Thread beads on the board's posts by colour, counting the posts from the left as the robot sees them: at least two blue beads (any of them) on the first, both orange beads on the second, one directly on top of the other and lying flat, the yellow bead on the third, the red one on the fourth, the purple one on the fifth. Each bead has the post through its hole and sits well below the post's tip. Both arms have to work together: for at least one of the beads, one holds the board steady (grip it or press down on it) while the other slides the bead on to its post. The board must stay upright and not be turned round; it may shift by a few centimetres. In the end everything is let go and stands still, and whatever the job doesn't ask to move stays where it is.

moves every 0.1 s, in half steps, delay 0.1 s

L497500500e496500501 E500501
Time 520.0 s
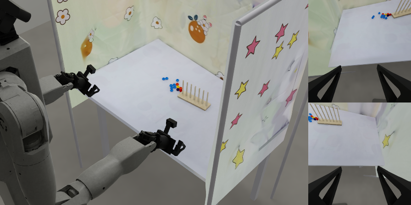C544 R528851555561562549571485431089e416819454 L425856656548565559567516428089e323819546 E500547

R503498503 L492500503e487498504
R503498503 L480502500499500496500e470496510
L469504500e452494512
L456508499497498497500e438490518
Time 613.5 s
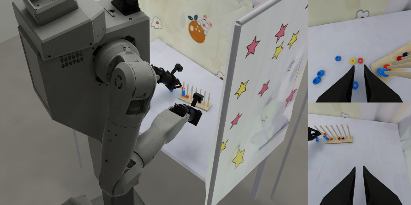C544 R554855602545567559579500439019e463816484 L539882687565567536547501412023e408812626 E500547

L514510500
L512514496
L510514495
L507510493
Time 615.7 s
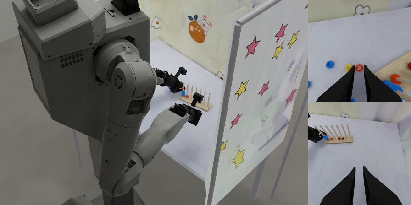C544 R554855602545567559579500439019e463816484 L544889689565567536547501412022e417813627 E500547

hold
hold
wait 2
L493470500502496501500
L488442500503492499500
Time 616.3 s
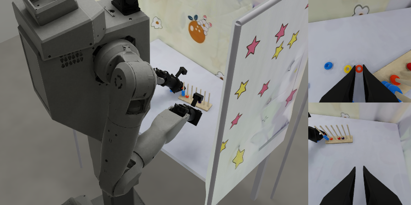C544 R554855602545567559579500439019e463816484 L544889689565567535547500412018e416813626 E500547

L489412488503482495500
L478412479504472493500
L477418453503468492500
L484428427500470493500
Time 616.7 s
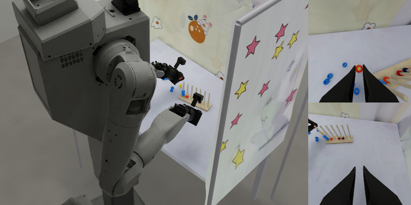C544 R554855602545567559579500439019e463816484 L541871691560563549561504421018e412814620 E500547

L490438414498470492500
L492440415501468491500
L502462428501478494500
L511482444499490494500
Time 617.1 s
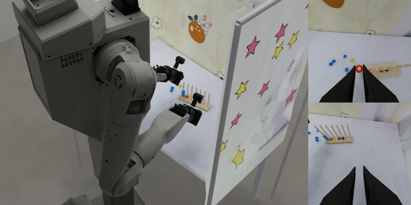C544 R554855602545567559579500439019e463816484 L540857674551559563577501437018e411817602 E500547

L510496464498496499500
L504494479500494500500
L503496488
L509500494
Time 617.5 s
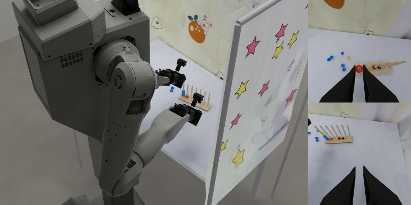C544 R554855602545567559579500439019e463816484 L541857670550559564579500438018e413818596 E500547

L510506499
L512506503
L513506501
L515504502
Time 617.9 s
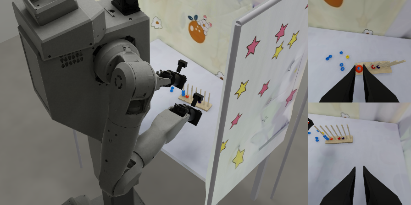C544 R554855602545567559579500439019e463816484 L543858669549559564579500439018e415818595 E500547

L515504502
L509504501
hold
hold
